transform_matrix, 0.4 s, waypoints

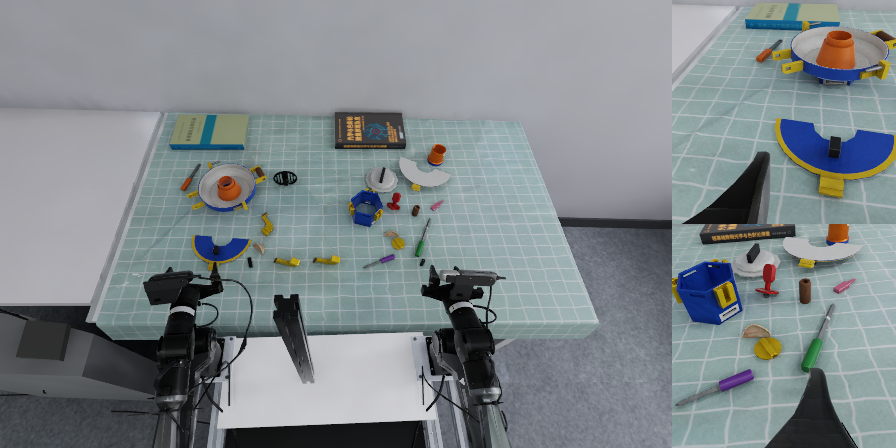R 171 -297 144, 91 0 -41, -3 -100 -6, 53. L 172 333 146, 92 15 -36, 14 -99 -5, 100. Camera -194 -8 968, 52 -2 -85, -1 -100 2
right matrix: 0.411 -0.027 0.911 0.171 -0.061 -0.998 -0.002 -0.297 0.909 -0.055 -0.412 0.144; gripper: 0.053
left matrix: 0.360 0.143 0.922 0.172 0.008 -0.989 0.150 0.333 0.933 -0.046 -0.357 0.146; gripper: 0.100

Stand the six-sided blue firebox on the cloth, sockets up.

right matrix: 0.602 0.071 0.795 0.231 0.025 -0.997 0.070 -0.272 0.798 -0.023 -0.602 0.193; gripper: 0.024
